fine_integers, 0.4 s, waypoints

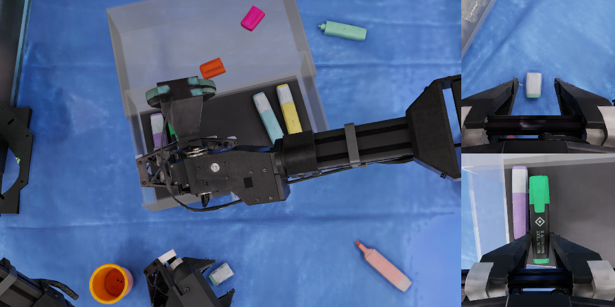R 2 102 56, 31 23 -92, 25 -96 -16, 24. L -191 44 36, 42 -58 -70, -82 -58 -1, 47. Camera -166 1 782, 23 3 -97, 1 -100 -3
200,10236,5628,-28790,-3209,-5016,2369,-19111,4351,3607,23194,-12100,9845,4741

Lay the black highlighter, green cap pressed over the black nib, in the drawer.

1761,10336,4313,-28493,-2877,-5776,0,-19052,4416,3872,23180,-12059,9829,4852
